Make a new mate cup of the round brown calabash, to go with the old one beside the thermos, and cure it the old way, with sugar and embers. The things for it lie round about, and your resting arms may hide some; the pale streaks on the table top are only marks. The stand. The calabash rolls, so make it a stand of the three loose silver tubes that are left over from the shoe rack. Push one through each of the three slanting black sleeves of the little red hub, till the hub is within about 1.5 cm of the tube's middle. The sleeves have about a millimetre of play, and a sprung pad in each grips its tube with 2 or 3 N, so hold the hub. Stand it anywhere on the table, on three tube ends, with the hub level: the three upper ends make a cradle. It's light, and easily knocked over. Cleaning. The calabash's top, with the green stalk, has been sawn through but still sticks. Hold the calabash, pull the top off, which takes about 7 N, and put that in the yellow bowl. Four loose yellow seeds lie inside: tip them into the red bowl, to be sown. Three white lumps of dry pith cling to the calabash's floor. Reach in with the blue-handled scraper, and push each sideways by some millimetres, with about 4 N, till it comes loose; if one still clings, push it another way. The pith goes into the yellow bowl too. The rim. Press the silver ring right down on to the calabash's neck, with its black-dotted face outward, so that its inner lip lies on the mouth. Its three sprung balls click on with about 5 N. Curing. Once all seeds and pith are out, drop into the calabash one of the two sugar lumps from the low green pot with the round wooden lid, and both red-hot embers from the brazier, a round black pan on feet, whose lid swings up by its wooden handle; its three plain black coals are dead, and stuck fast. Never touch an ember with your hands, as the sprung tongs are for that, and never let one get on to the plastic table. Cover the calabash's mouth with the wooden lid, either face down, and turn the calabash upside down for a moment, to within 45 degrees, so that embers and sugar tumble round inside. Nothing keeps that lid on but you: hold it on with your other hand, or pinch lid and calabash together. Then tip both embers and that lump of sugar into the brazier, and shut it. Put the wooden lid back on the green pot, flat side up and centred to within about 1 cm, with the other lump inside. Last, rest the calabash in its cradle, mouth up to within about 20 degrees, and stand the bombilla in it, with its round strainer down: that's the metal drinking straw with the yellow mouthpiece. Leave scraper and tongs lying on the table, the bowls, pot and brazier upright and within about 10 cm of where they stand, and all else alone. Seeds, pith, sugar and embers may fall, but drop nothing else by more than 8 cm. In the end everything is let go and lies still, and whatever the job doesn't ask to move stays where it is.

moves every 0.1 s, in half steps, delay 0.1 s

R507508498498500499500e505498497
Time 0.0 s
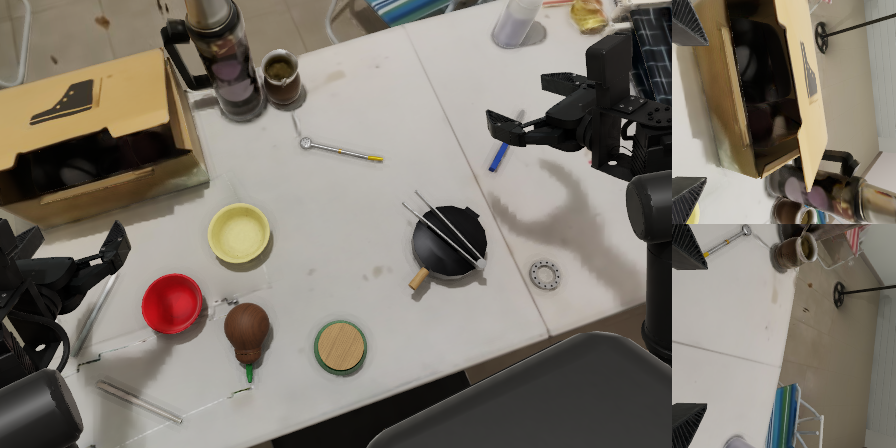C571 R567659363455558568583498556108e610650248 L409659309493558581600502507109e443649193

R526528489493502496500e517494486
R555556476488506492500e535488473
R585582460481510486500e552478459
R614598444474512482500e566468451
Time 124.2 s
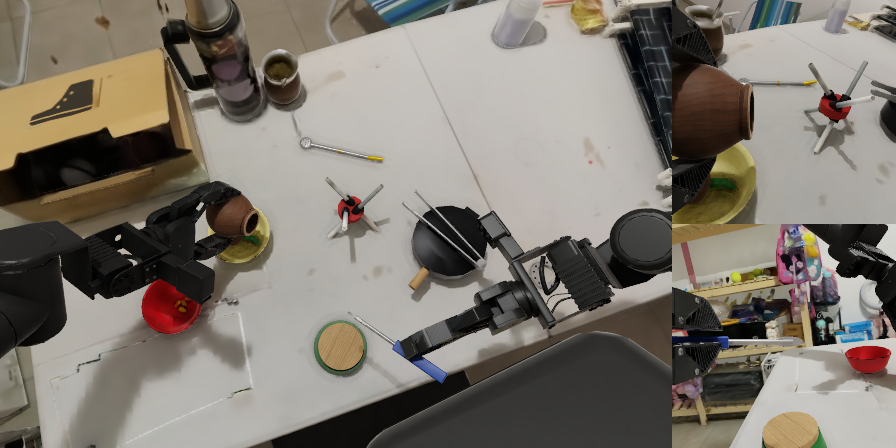C571 R523668262411523461526596496012e642594281 L457688322555564554481572434080e405589230

L473506521499494504490
L478506517
L482506513499498502490
L486504511
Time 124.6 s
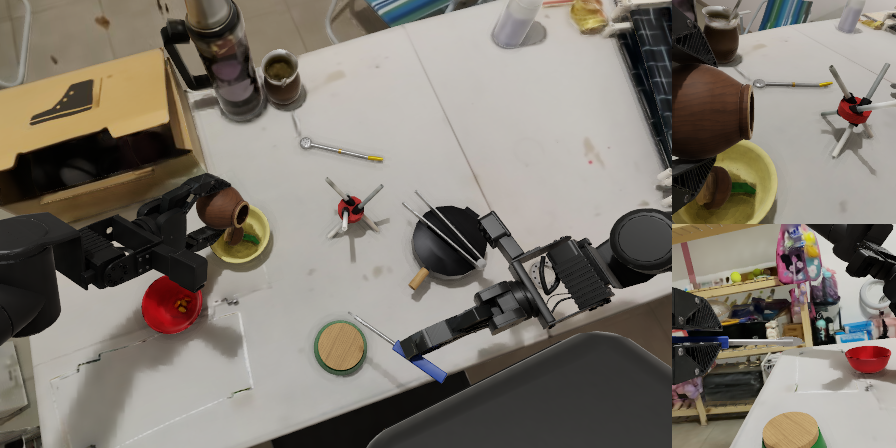C571 R523668262411523461526596496012e642594281 L452689326552565555481572433080e406590231

L489504509499498502490
L489504509
L487504509499496502490
L487504509
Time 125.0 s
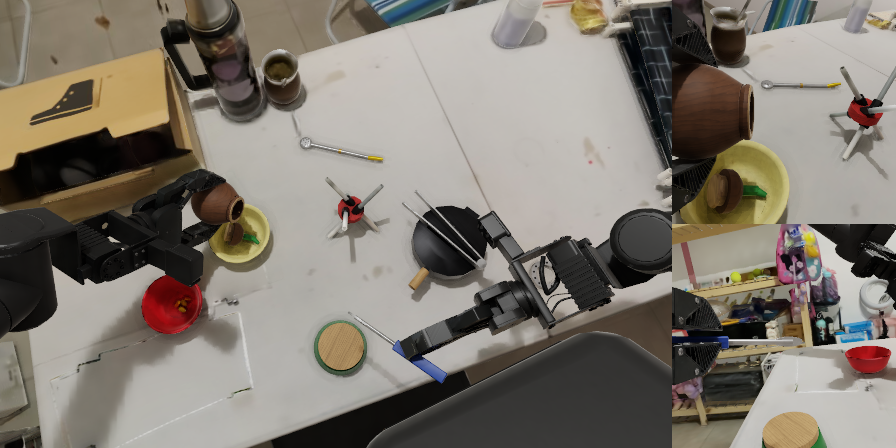C571 R523668262411523461526596496012e642594281 L450689329550566556482572433080e406590233

L494502505
hold
hold
hold
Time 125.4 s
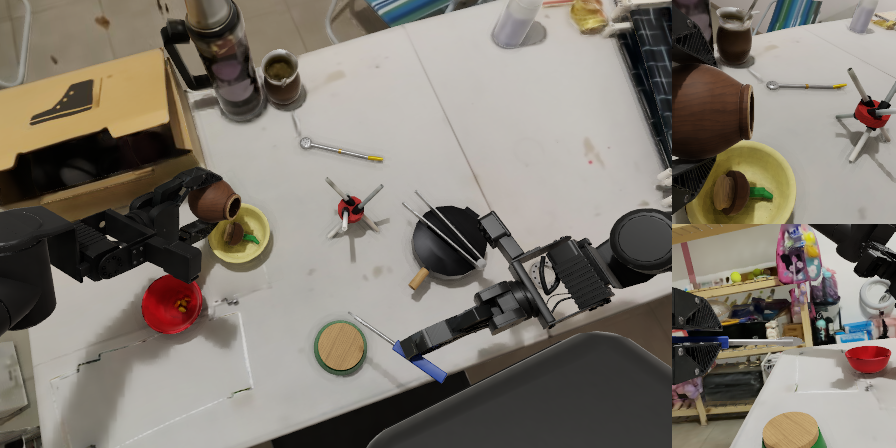C571 R523668262411523461526596496012e642594281 L449689329549566557482572433080e406590233

L499502502507504512490
L498502506516510525490
L503498505521512529490
L500498506520510531490
L501498502519510528490
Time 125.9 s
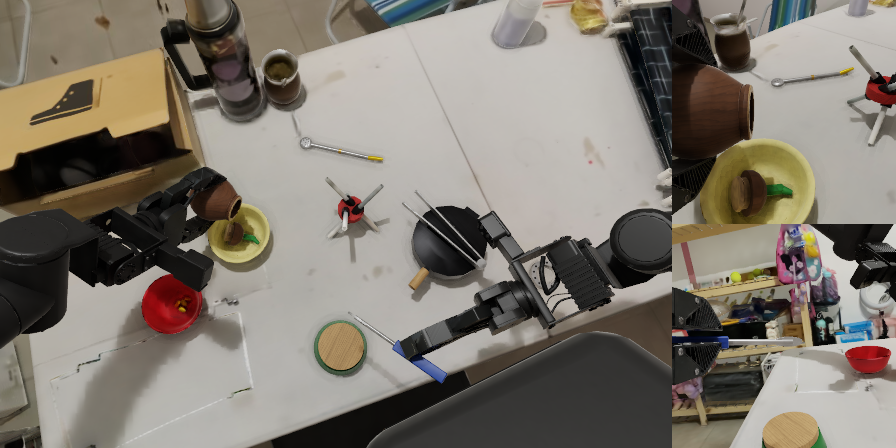C571 R523668262411523461526596496012e642594281 L449690331540568562462574444080e406588232

L503498503519510528490
L502500501519510528490
L506500500519512528490
L504500499518510530490
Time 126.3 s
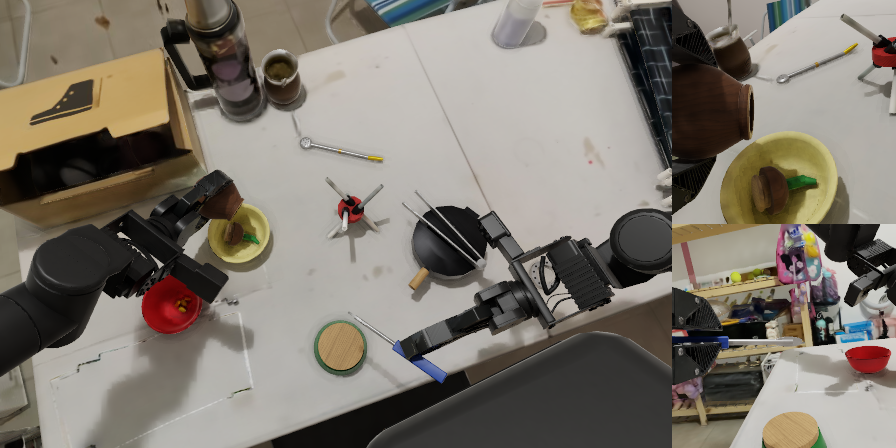C571 R523668262411523461526596496012e642594281 L449690332532566568445571457080e405587232

L507502498518510530490
L513502498519512528490
L511504497519512528490
L513508491518512530490
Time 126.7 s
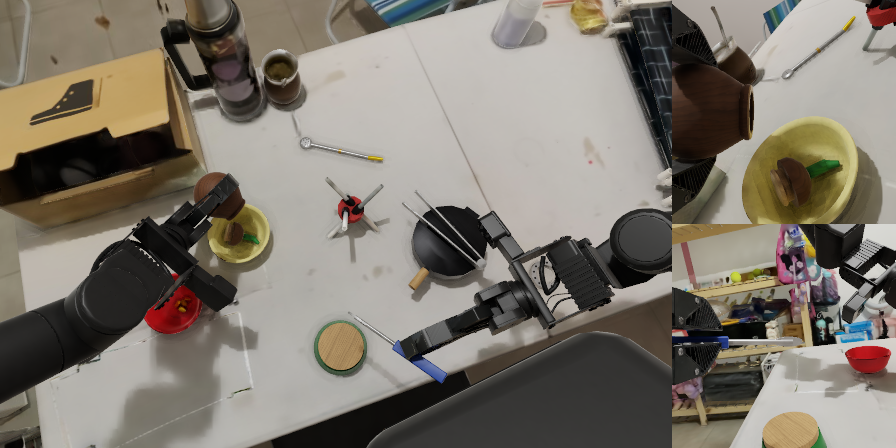C571 R523668262411523461526596496012e642594281 L450689333522560577425561474080e406588233

L515508492518512530490
L517508490517510528490
L515508490517510528490
L516510488516512530490
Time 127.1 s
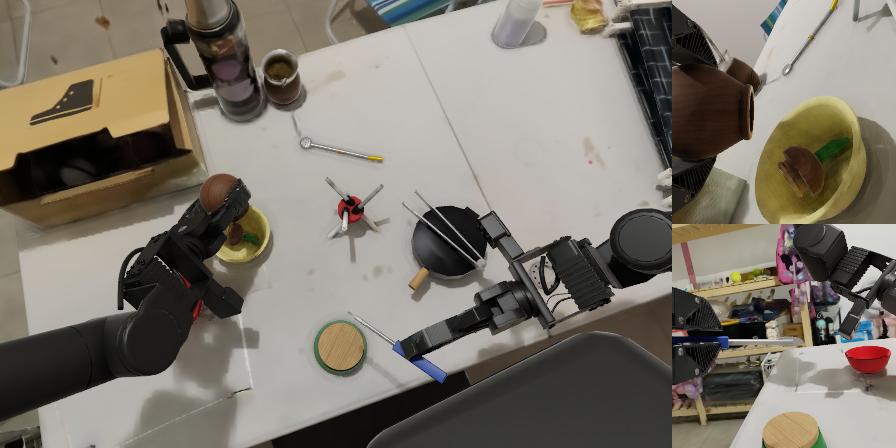C571 R523668262411523461526596496012e642594281 L452689332516554583413547486080e409591237

L516510488518512530490
L514510489518512530490
L514514487516510530490
L511514491517510528490
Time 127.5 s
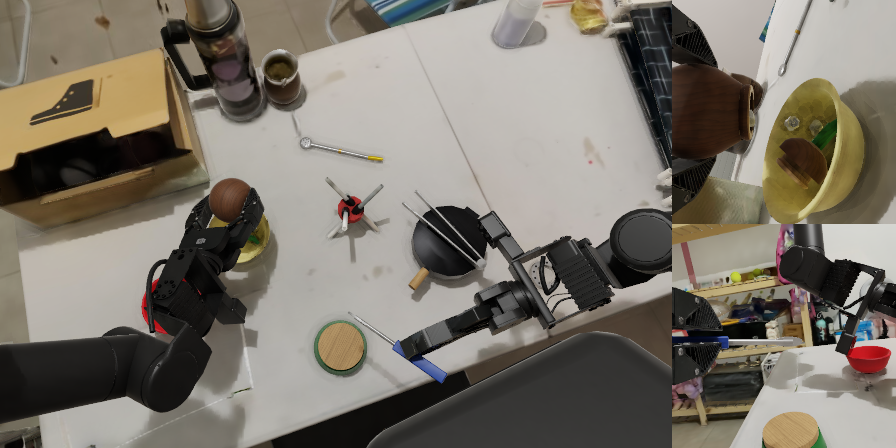C571 R523668262411523461526596496012e642594281 L455690331512545588404528499080e413595243

L513514491516510525490
L507512492511508520490
L509510492511508518490
L508508494513508520490
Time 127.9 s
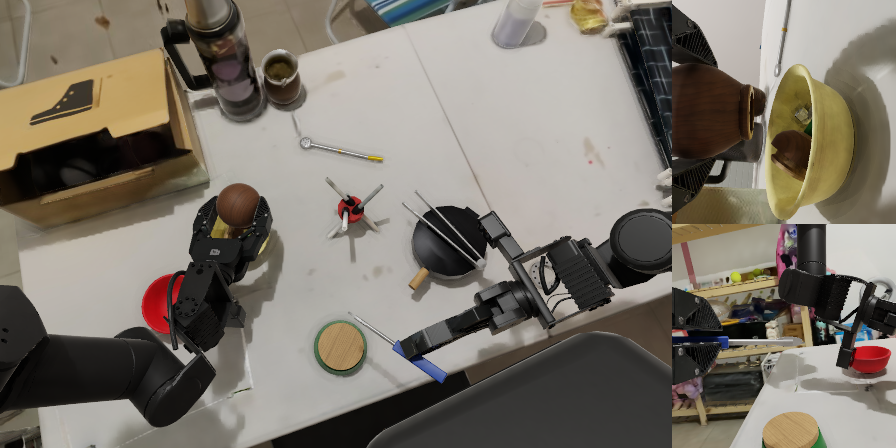C571 R523668262411523461526596496012e642594281 L458691330511536593401509508080e419600249

L510510493511508520490
L504506495507504510490
L501504498
hold
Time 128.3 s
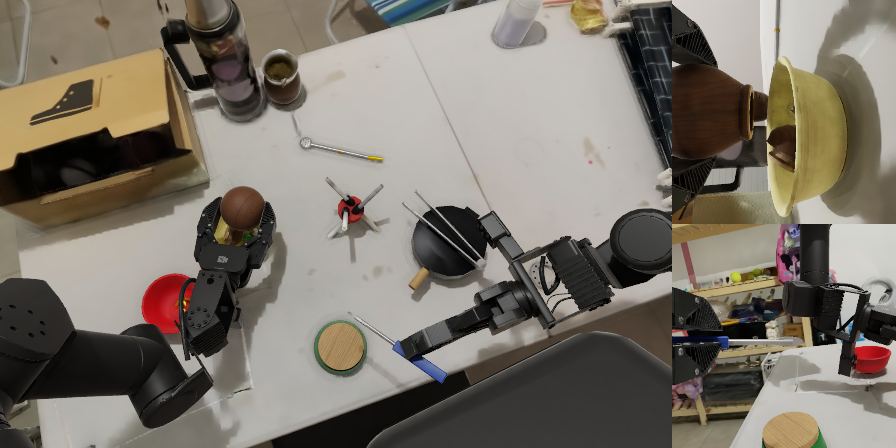C571 R523668262411523461526596496012e642594281 L459692329511532594401500512080e421603251

hold
hold
L491496502491494487490
L486494504483490474490
L483486508482488470490
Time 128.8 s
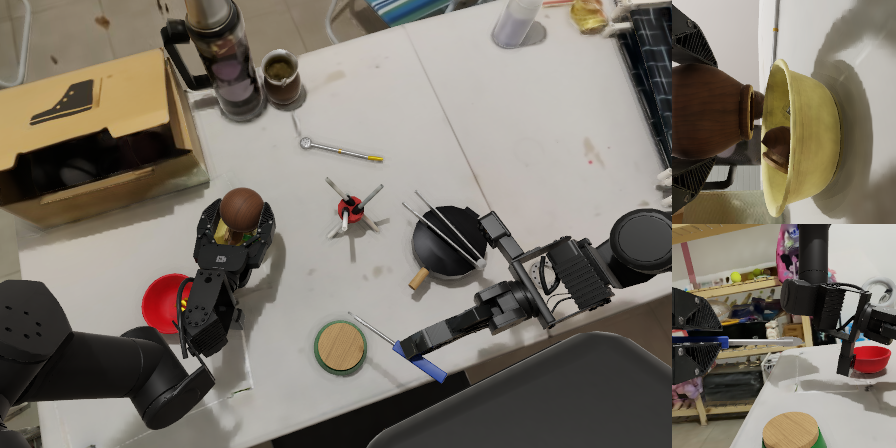C571 R523668262411523461526596496012e642594281 L458693329511536593401507509080e420602250

L483484510482488470490
L485486510482488470490
L485484510482488470490
L487486509482490470490
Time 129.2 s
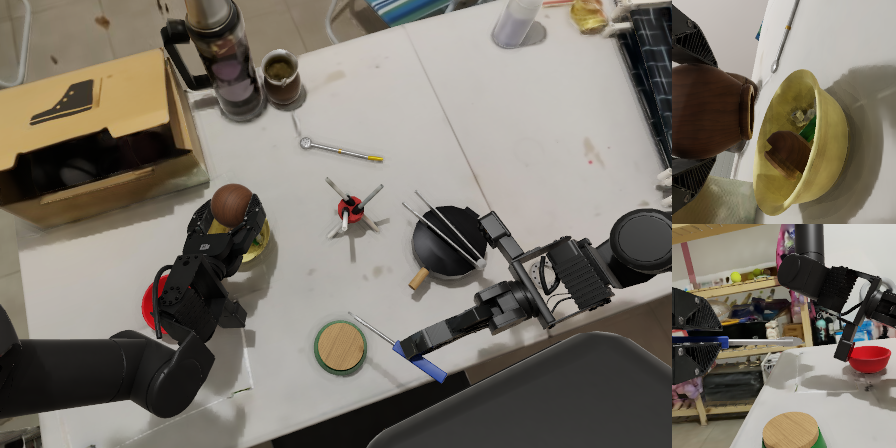C571 R523668262411523461526596496012e642594281 L455692330512547587404529498080e414595245

L486484511484490470490
L486486511484488470490
L487486509482488470490
L490488507482488470490
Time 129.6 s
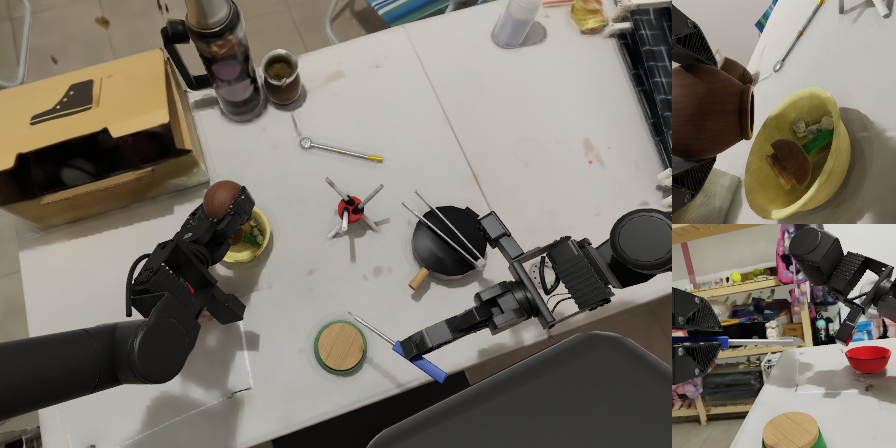C571 R523668262411523461526596496012e642594281 L452692330517558580415550482080e409589239

L489486509484488470490
L488488507484490470490
L485488508484488470490
L487488509484488470490
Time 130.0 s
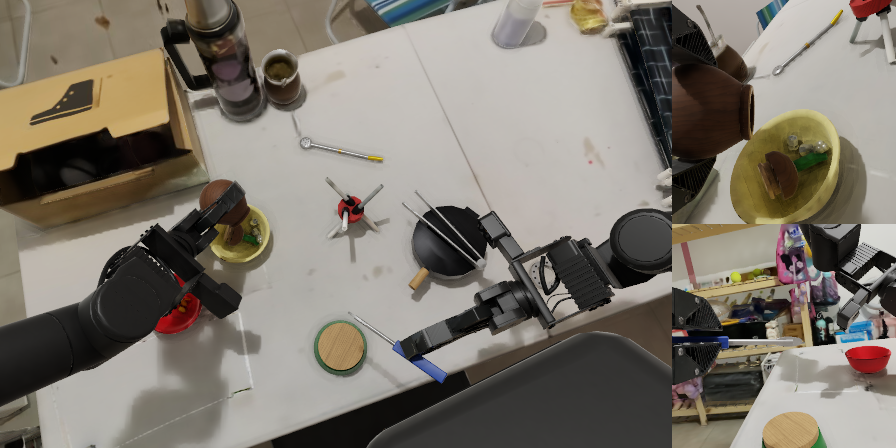C571 R523668262411523461526596496012e642594281 L450691330525564573430564467080e407586235

L490490505484488470490
L488490505484488470490
L491492504484488470490
L491492504483488472490
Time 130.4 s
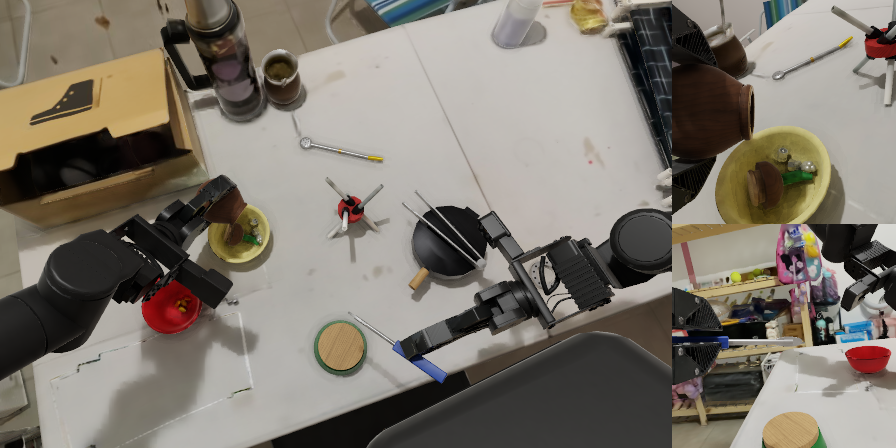C571 R523668262411523461526596496012e642594281 L450691330533567567447571455080e406585234

L492494500481488472490
L492498498482488470490
L492500498482490470490
L495500494481490472490
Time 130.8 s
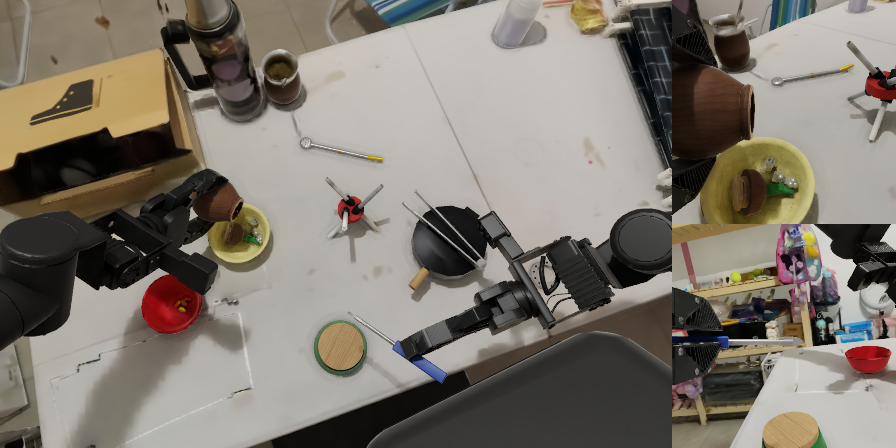C571 R523668262411523461526596496012e642594281 L449690330542567560468574441080e406586234

L499498496481488472490
L501500498489494482490
hold
hold
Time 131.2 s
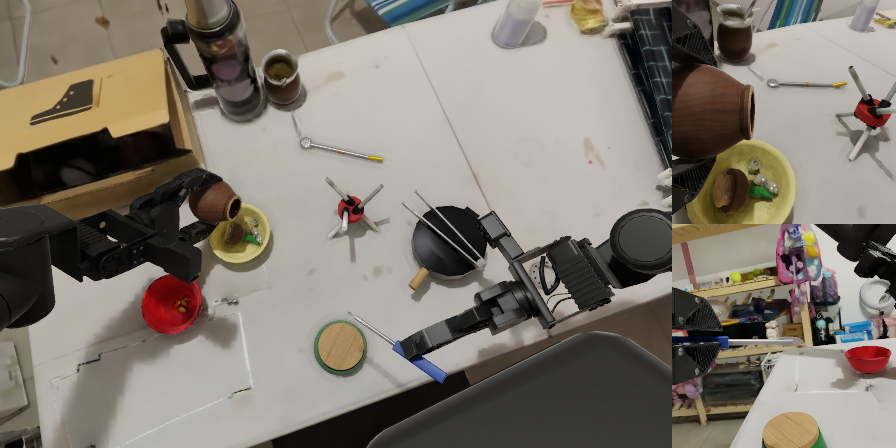C571 R523668262411523461526596496012e642594280 L449690329549566556482571432080e407588235

hold
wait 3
R525508516509500492490
R549516533517502486490
R557518546522504483490
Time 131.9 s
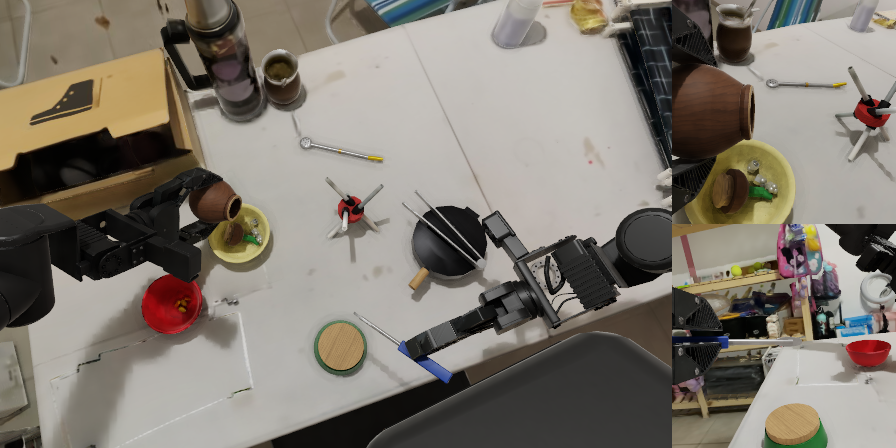C571 R527669263412528462530595499012e644593279 L449690329550566556482571432080e407588235

R533508530513502491490
R533506528513502491490
R548514537517502486490
R557518546520504483490
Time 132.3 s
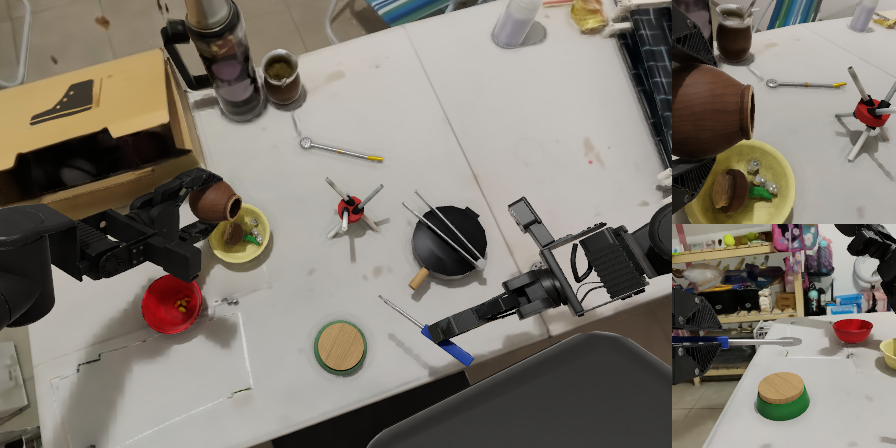C571 R536673269414539467539592509012e648588272 L449690329550566556482571432080e407588235

R533508530514502489490
R533506528513502491490
R546512534518502487490
R559518546520504483490
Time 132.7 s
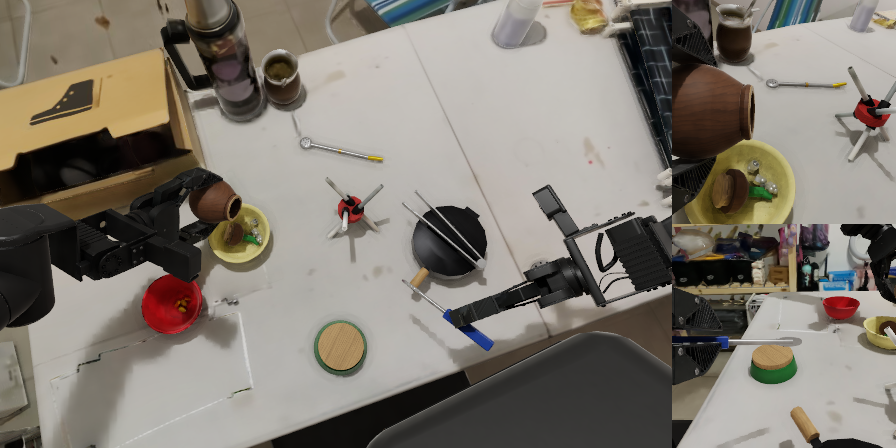C571 R545676275418551473548586518012e651584266 L449690329550566556482571432080e407588235

R533508528511502491490
R535510531514504489490
R549516539519504485490
R557516546520504483490
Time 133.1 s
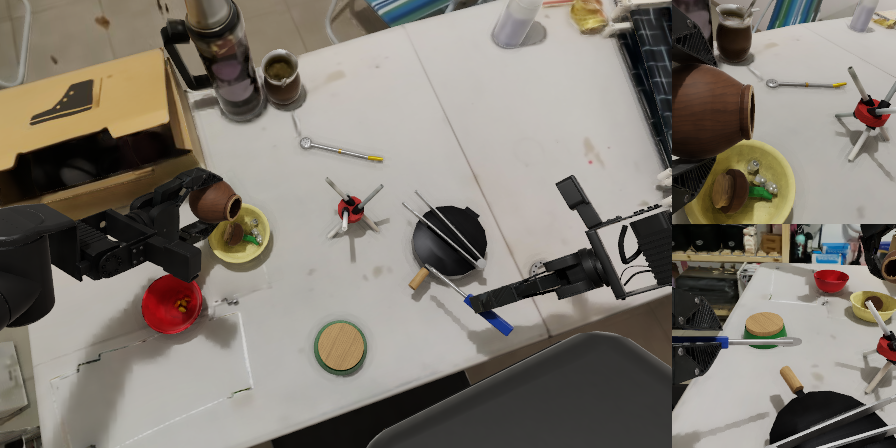C571 R556680283424563482558577527012e653581259 L449690329550566556482571432080e407588235

R533506528511502491490
R535508529513502491490
R550514537518502487490
R560516545520504483490
